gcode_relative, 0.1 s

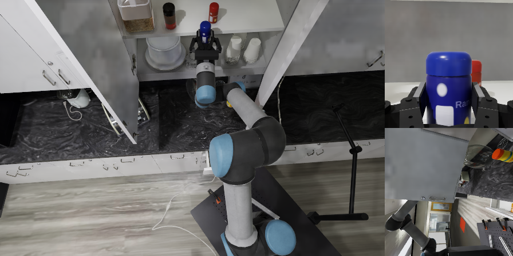R 781 -281 859, 77 -62 17, -63 -78 0, 43. Camera 242 220 1552, 31 -25 -92, -62 -78 0

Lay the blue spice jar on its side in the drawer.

G91 G1 X0.0 Y0.0 Z0.0 A0.0 B0.0 C0.0 S24.6
